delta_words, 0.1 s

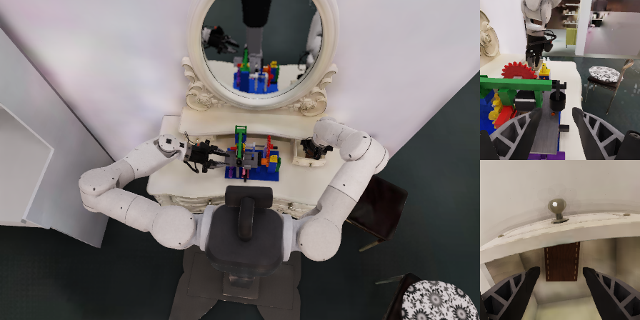R 363 1194 679, 3 99 15, -97 -1 24, 54. L -53 1060 560, 93 37 -4, -3 -2 -100, 37. Camera 1242, 1 88 47, 100 -1 0

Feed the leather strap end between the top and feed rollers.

R left 2 down 4 away 2 tipaway 0 open 1
